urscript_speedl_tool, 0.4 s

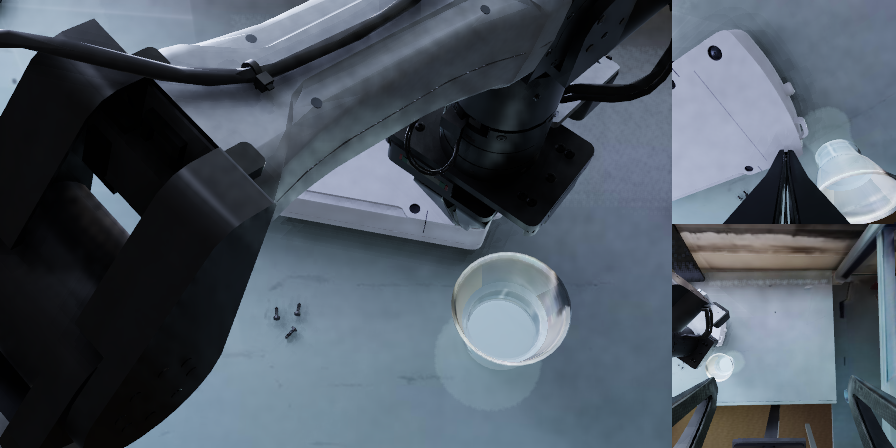R 292 411 263, 3 88 48, 100 0 -7, 98. L 101 669 314, -1 100 -3, 79 -1 -61, 3. Camera 719, 2 91 41, 100 -3 0

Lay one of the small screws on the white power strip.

speedl(in_tool([0.000, 0.000, 0.000, 0.00, 0.00, 0.00]), a=5) # right
rq_move(0) # right
speedl(in_tool([0.002, 0.001, 0.000, 0.01, 0.01, 0.00]), a=5) # left
rq_move(251) # left
